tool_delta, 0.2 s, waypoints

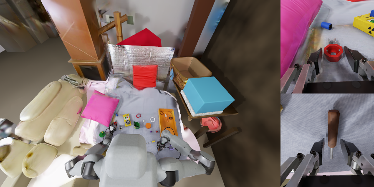R 235 1316 291, -11 96 -25, 88 -2 -47, 34. L -305 1318 600, 12 36 92, 99 0 -13, 44. Camera 1330, 1 76 65, 100 -2 0

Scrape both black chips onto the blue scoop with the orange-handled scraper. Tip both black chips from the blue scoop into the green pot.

R500500500500500500502 L500500500500500500507
